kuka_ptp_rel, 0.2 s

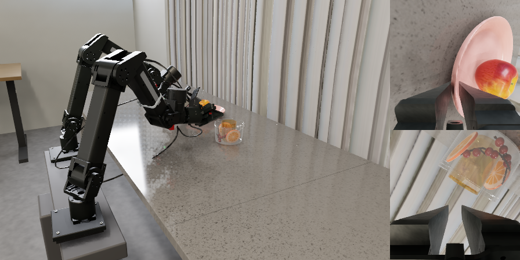R joints 32 114 60 46 27 -29, 498 -26 105, 99 9 -15, -16 83 -53, 18. L joints 2 111 75 -15 1 90, 500 282 31, 65 4 -76, 76 5 65, 11. Camera -31 -1004 457, 38 86 -34, 91 -41 0

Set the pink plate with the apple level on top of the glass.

R: PTP_REL {A1 -0.49, A2 -3.87, A3 -4.98, A4 1.01, A5 -0.56, A6 -0.08}
R: GRIP(17.2)
L: PTP_REL {A1 -2.16, A2 -2.59, A3 0.94, A4 -3.32, A5 0.17, A6 0.23}
L: GRIP(0.0)
